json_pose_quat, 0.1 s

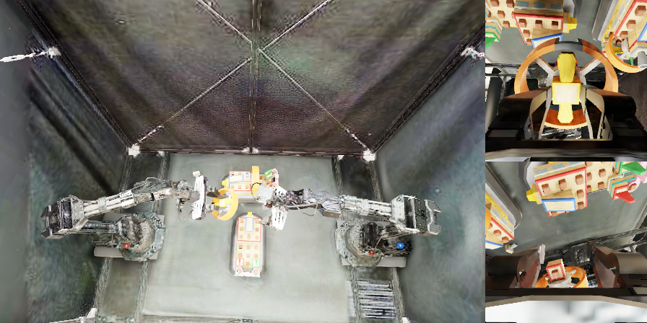R 45 -43 256, -6 61 -79, -96 17 20, 52. L 82 104 263, 0 -74 -67, 100 4 -3, 31. Camera -219 19 1228, 44 2 -90, 3 -100 0
{"right": {"position": [0.045, -0.043, 0.256], "rotation": [0.172, -0.584, 0.746, 0.271], "gripper": 0.052}, "left": {"position": [0.082, 0.104, 0.263], "rotation": [0.280, 0.630, 0.663, -0.291], "gripper": 0.031}}

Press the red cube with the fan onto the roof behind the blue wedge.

{"right": {"position": [0.062, -0.016, 0.272], "rotation": [0.223, -0.606, 0.707, 0.289], "gripper": 0.053}, "left": {"position": [0.081, 0.101, 0.263], "rotation": [0.280, 0.629, 0.662, -0.294], "gripper": 0.000}}
